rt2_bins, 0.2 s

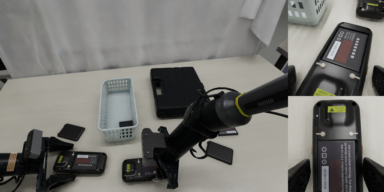R 200 -86 36, 1 42 -91, 100 -2 1, 65. L 243 167 18, 22 -84 -49, -97 -25 0, 98. Camera -13 -37 516, 72 -6 -69, -9 -100 0

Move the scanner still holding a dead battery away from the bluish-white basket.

0 129 128 128 128 128 128 87 128 128 128 128 128 128 0
